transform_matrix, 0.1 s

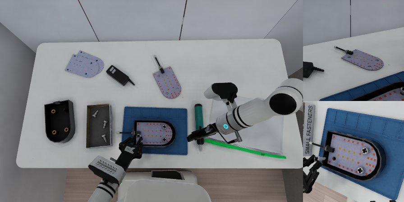R 232 -122 162, -18 46 -87, 24 -84 -49, 22. L 231 78 98, 79 -36 -50, -40 -92 3, 16. Camera 157 -2 852, 28 4 -96, 2 -100 -3
right matrix: 0.954 0.239 -0.179 0.232 0.296 -0.837 0.460 -0.122 -0.040 -0.492 -0.870 0.162; gripper: 0.022
left matrix: 0.467 -0.397 0.790 0.231 -0.170 -0.917 -0.361 0.078 0.868 0.034 -0.496 0.098; gripper: 0.016

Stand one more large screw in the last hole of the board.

right matrix: 0.955 0.238 -0.178 0.232 0.295 -0.837 0.460 -0.122 -0.040 -0.492 -0.870 0.161
left matrix: 0.424 -0.422 0.802 0.229 -0.192 -0.907 -0.375 0.074 0.885 0.005 -0.465 0.089; gripper: 0.010
